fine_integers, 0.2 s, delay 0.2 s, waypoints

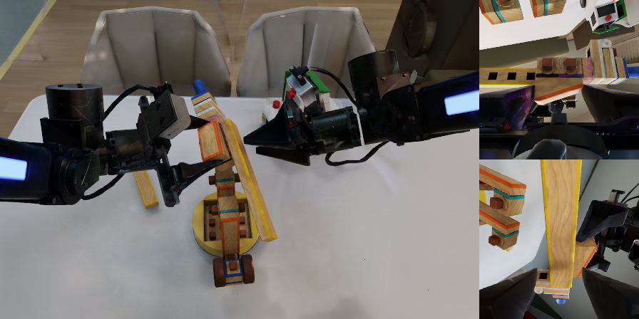R 359 -40 306, 19 91 -37, -33 41 85, 50. L 367 33 313, 29 -92 -28, 94 21 27, 63. Camera 5 27 702, 64 -7 -76, -11 -99 0
35854,-4012,30638,-2511,23372,15165,5015,36712,3254,31299,13381,13658,-6762,6316

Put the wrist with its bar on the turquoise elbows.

35937,-3677,30472,-2570,23449,15114,4938,36716,3237,31388,13379,13691,-6731,2268
